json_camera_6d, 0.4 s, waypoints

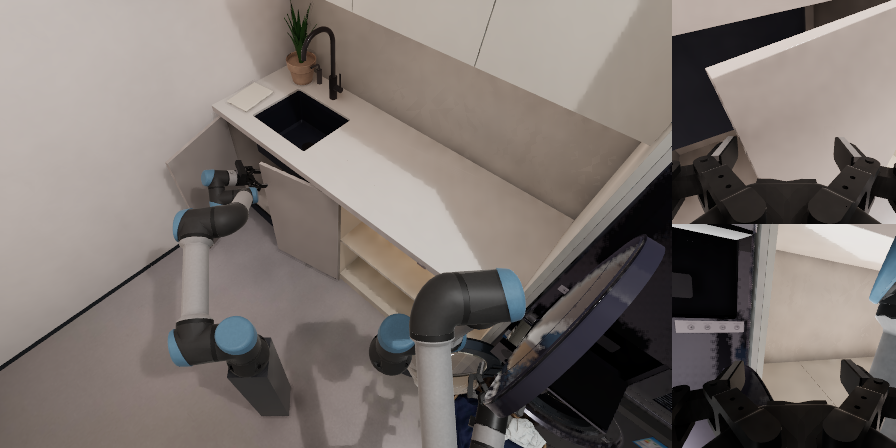R 450 400 1027, 38 -81 45, -91 -23 36, 85. L -367 -229 1890, 77 -6 63, 42 80 -43, 85. Camera 2114, 0 -59 -81
{"right": {"position": [0.450, 0.400, 1.027], "rotation": [0.185, 0.545, 0.817, -0.907, -0.225, 0.356], "gripper": 0.085}, "left": {"position": [-0.367, -0.229, 1.890], "rotation": [0.475, -0.600, -0.644, 0.418, 0.798, -0.435], "gripper": 0.085}}

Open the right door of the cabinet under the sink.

{"right": {"position": [0.450, 0.400, 1.027], "rotation": [0.185, 0.546, 0.817, -0.907, -0.225, 0.355], "gripper": 0.085}, "left": {"position": [-0.374, -0.218, 1.873], "rotation": [0.428, -0.660, -0.618, 0.403, 0.751, -0.523], "gripper": 0.085}}
